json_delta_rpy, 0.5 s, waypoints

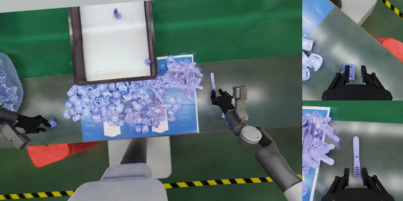R 324 -424 39, 70 6 -72, 9 -100 0, 26. L 219 380 50, -40 -31 -86, -63 77 2, 24. Camera 305 -104 774, 0 -1 -100, -8 -100 1

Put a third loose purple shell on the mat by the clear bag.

{"right": {"position": {"x": -14.5, "y": 71.3, "z": 40.0}, "rotation": {"roll": 0.3, "pitch": -0.9, "yaw": 27.4}, "grip": 0.38}, "left": {"position": {"x": 0.7, "y": -120.4, "z": 30.0}, "rotation": {"roll": -1.4, "pitch": 1.3, "yaw": -11.8}, "grip": 0.52}}
